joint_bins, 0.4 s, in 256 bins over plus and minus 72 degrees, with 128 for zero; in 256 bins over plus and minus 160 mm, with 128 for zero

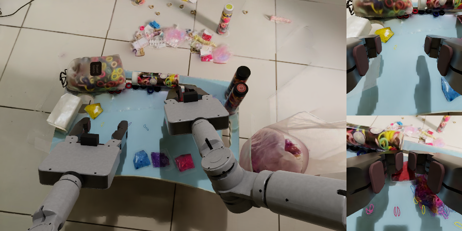R joints 141 -91 -34 43 7 -38 -66, 712 -127 21, 70 6 -71, 8 -100 0, 23. L joints -80 -99 141 -76 55 50 -67, 582 115 53, 70 -9 -71, -13 -99 0, 101. Torso joints 29. Base. Camera 276 -34 884, 37 -6 -93, -4 -100 5

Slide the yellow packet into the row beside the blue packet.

126 128 131 126 126 128 126 57 117 130 124 134 122 129 121 252 128 128 128 128
